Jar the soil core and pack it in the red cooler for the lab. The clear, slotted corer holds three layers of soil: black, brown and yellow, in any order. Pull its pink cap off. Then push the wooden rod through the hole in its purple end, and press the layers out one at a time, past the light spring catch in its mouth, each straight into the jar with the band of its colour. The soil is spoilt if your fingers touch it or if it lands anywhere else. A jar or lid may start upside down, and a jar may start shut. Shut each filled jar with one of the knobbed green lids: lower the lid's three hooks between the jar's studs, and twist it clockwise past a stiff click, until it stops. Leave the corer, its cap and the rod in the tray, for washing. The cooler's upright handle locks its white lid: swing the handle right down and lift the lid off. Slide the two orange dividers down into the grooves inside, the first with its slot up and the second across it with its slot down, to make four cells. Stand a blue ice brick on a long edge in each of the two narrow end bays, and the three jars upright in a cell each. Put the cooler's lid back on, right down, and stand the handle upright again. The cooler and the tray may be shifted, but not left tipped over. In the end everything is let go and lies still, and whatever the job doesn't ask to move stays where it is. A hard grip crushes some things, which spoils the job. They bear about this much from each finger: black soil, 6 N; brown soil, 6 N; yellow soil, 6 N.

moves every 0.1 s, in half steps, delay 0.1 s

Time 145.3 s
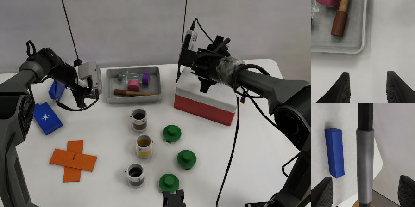C555 R545681412527571565527429565058 L450708405542587524518518403031

R504496500
hold
hold
hold
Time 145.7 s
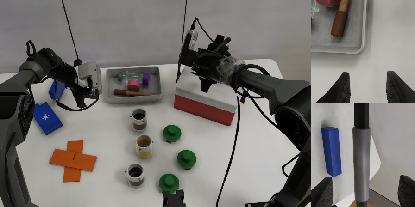C555 R546681412528570566526429565058 L450708405542587524518518403031

hold
R503516510500502500487
R506528519500502500487
R504534524500500502493
R504536522
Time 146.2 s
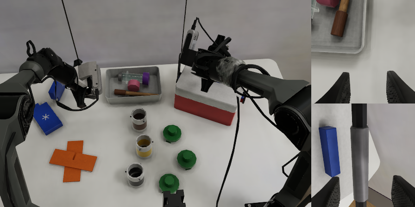C555 R547681413529569566527428564045 L450708405542587524518518403031

R502532520
R500528520
R500526518
R500526518
